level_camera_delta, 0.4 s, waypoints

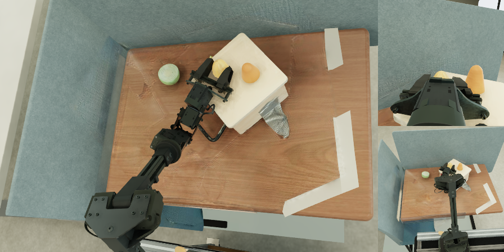R -187 664 313, 49 1 87, 87 -1 -49, 34. Camera 784, -34 90 27, 94 35 0

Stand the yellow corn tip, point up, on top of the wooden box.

R501499501500499501493
